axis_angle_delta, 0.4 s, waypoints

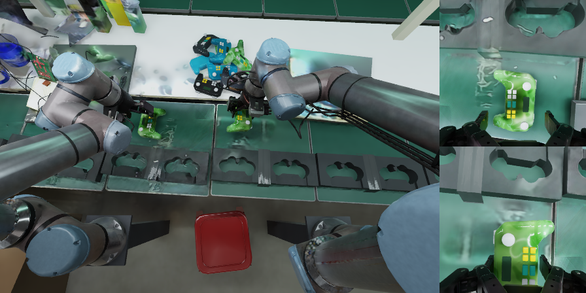R 451 -90 88, -3 15 -99, 2 99 15, 72. L 446 303 92, 13 -15 -98, 5 99 -15, 87. Camera 85 0 757, 33 0 -94, 0 -100 0

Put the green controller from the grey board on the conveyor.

right position: -1.0 -0.3 -0.3; rotation: 0.27 0.20 -0.94 2.2; gripper: 3.1
left position: 0.2 -0.1 0.1; rotation: 0.39 0.48 -0.79 0.1; gripper: 8.7
